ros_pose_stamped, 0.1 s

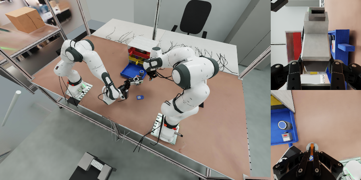R 330 -209 182, 1 1 -100, -20 -98 -1, 12. L 234 -24 131, 96 -27 -3, -3 2 -100, 43. Camera -466 -403 1069, 53 25 -81, 43 -90 0
right_pose: {position: {x: 0.3298, y: -0.2092, z: 0.1819}, orientation: {x: -0.995, y: 0.102, z: -0.002, w: 0.005}}
right_gripper: {position: 0.0120}
left_pose: {position: {x: 0.2335, y: -0.0239, z: 0.1314}, orientation: {x: -0.431, y: 0.575, z: -0.554, w: 0.421}}
left_gripper: {position: 0.0433}

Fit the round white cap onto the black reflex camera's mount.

right_pose: {position: {x: 0.3147, y: -0.1651, z: 0.2050}, orientation: {x: -0.998, y: 0.068, z: 0.001, w: 0.009}}
right_gripper: {position: 0.0000}
left_pose: {position: {x: 0.2335, y: -0.0240, z: 0.1316}, orientation: {x: -0.431, y: 0.575, z: -0.554, w: 0.421}}
left_gripper: {position: 0.0030}
